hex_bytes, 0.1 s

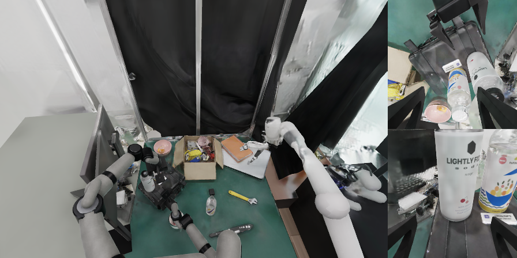R -241 1078 495, -75 11 65, 66 0 76, 78. L -213 896 525, -1 100 0, -94 0 -35, 57. Camera 1280, -2 72 69, 100 2 0

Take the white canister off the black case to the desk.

8168048188008107FE1D480080080080280681158B
